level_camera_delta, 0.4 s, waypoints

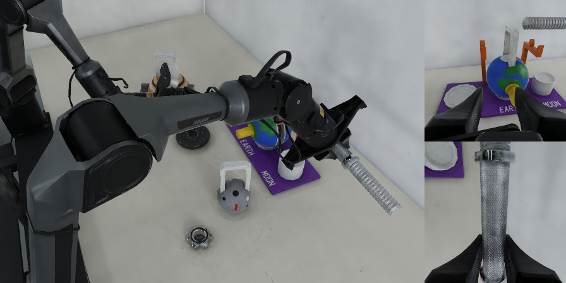R 225 471 453, 60 76 25, 71 -65 29, 24. L -13 529 653, 95 21 24, 25 -1 -97, 39. Camera 669, -1 71 71, 100 1 0

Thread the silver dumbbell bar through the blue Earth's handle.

R499499499500500500476 L500500500500500500501
